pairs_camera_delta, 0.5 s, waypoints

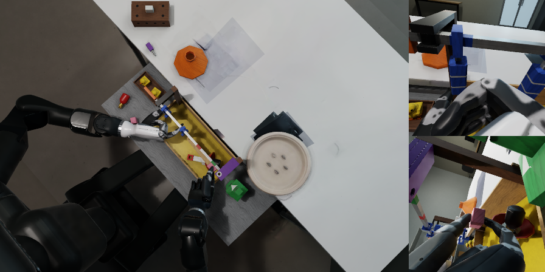R 25 106 1045, 21 -97 15, 29 21 93, 15, tips -10 89 177, -15 127 187, -23 87 125, -40 84 125, -57 84 116. L -102 -64 1049, 71 -59 39, 68 71 -18, 68, tips 21 81 170, 21 167 174, 26 104 118, 46 107 114, 62 108 107. Camera 1102, 0 -10 -100

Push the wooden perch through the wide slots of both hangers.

R: position x=-12 y=-7 z=-1 rotation rx=-1.4 ry=+0.1 rz=+1.3 grip=-15 thumb thumb_x=+0 thumb_y=-1 thumb_z=+0 | L: position x=+4 y=+8 z=+3 rotation rx=+0.3 ry=+0.0 rz=+0.4 grip=+6 thumb thumb_x=+0 thumb_y=+0 thumb_z=+0 index index_x=+0 index_y=+0 index_z=+0
